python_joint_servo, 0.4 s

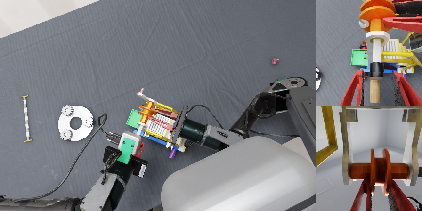R joints -2 150 -31 -123 -71 -112, 337 20 270, 74 67 -1, -67 74 0, 19. L joints -42 132 -14 45 77 -77, 290 104 270, 48 -52 -71, -73 -68 0, 29. Camera 217 68 923, 21 -10 -97, -44 -90 0
right.servo_j([-0.035, 2.610, -0.540, -2.146, -1.238, -1.947])
right.gripper.move(0.019)
left.servo_j([-0.730, 2.298, -0.248, 0.781, 1.340, -1.337])
left.gripper.move(0.029)

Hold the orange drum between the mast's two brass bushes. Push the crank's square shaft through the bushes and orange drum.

right.gripper.move(0.000)
left.servo_j([-0.711, 2.309, -0.263, 0.796, 1.347, -1.326])
left.gripper.move(0.028)
